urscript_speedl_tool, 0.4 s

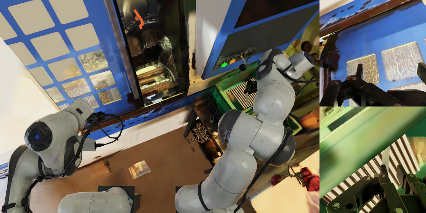R 484 988 492, -34 94 2, -94 -34 8, 21. L -297 752 277, 1 87 49, -100 -1 2, 88. Camera 1143, -1 93 38, 100 1 0

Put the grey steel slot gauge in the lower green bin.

speedl(in_tool([0.030, 0.052, -0.089, -0.10, -0.02, 0.08]), a=5) # right
rq_move(194) # right
speedl(in_tool([0.000, 0.000, 0.000, 0.00, 0.00, 0.00]), a=5) # left
rq_move(2) # left
